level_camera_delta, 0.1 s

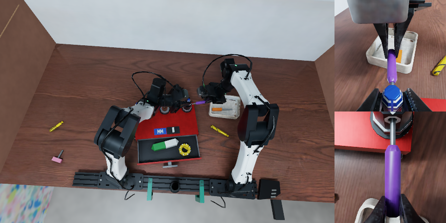R 209 829 401, -42 91 -7, -18 -1 98, 13. L 111 798 384, 93 34 14, 15 0 -99, 15. Camera 931, 1 92 38, 100 -1 0

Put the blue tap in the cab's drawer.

R500502500498500501487 L500500500500500500485
